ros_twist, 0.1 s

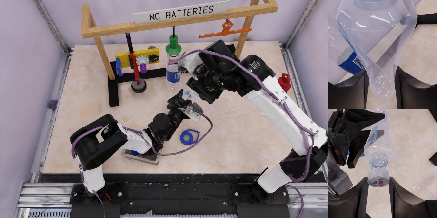R 272 -89 300, 44 36 -82, 81 -55 20, 29. L 336 -37 185, 82 -55 12, -39 -71 -58, 34. Camera -157 16 960, 49 4 -87, 1 -100 -4

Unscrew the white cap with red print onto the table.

right_twist: {linear: {x: 0.006, y: -0.025, z: -0.008}, angular: {x: -0.07, y: 0.01, z: 0.02}}
right_gripper: {position: 0.000}
left_twist: {linear: {x: -0.062, y: 0.079, z: -0.067}, angular: {x: -0.04, y: 0.46, z: -0.57}}
left_gripper: {position: 0.000}
